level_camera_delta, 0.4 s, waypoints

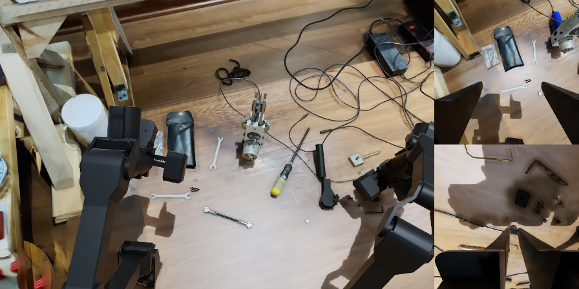R 428 875 357, -9 98 15, -85 0 -53, 10. L -154 692 337, 11 87 49, 98 0 -22, 86. Camera 910, -1 88 47, 100 1 0

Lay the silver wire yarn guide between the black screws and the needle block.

R501504500501500500496 L500500500500500500501
